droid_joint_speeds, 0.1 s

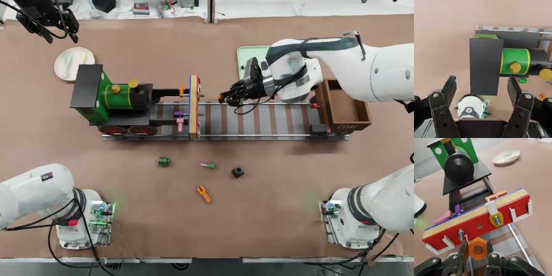R joints 34 8 9 -133 103 144 -114, 386 -34 207, 3 84 -55, 93 -22 -29, 25. L joints 24 -23 -28 -114 -10 95 -3, 445 457 456, -1 1 -100, 3 -100 -1, 70. Camera -92 21 1039, 35 1 -94, 0 -100 -1

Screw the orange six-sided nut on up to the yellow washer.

[-0.21, 0.39, -0.06, 0.11, 0.48, -0.81, -0.79, 1.00, 0.00, 0.00, 0.00, 0.00, 0.00, 0.00, 0.00, 0.19]
